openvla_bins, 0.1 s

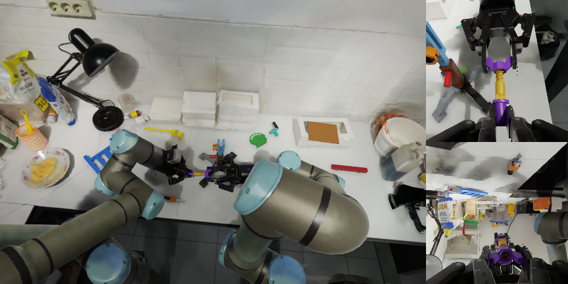R -12 123 958, -100 2 7, -2 84 -54, 42. L -97 121 961, 57 40 72, -4 88 -46, 15. Camera 1053, 2 -56 -83

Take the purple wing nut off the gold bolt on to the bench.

130 128 128 128 128 128 5 128 128 128 128 128 128 0
